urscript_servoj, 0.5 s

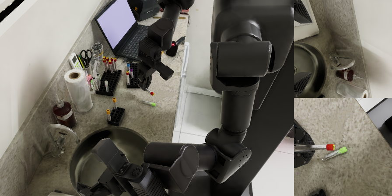R joints -57 -43 94 -124 44 28 83, 314 -94 72, 13 -5 -99, 54 84 3, 12. L joints 3 8 47 -130 -31 47 -91, 376 442 241, 76 -31 -58, -38 -92 -1, 103. Camera 145 741 932, 12 -66 -74, -98 -18 0
servoj([-0.9932, -0.7484, 1.6453, -2.1578, 0.7754, 0.4971, 1.4483]) # right
rq_move(226) # right
servoj([0.0574, 0.1389, 0.8188, -2.2720, -0.5451, 0.8235, -1.5968]) # left
rq_move(0) # left

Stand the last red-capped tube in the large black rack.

servoj([-0.8537, -0.9454, 1.4699, -2.2276, 0.5364, 0.5186, 1.1148]) # right
rq_move(255) # right
